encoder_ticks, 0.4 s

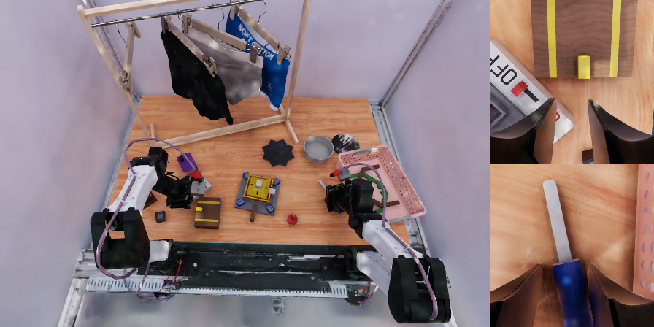R joints 2 56 12 4 -10 -12, 252 -274 20, 74 20 -64, 30 -95 4, 43. L joints 5 76 50 -68 37 97, 195 248 85, -1 -60 -80, -100 2 0, 31. Camera -165 40 956, 51 2 -86, 2 -100 -1
2071,2684,2182,2094,1930,1910,43,2102,2908,2612,1274,2466,3154,31

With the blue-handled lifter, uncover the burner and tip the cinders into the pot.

2071,2685,2183,2094,1932,1910,43,2097,2882,2562,1294,2491,3157,30
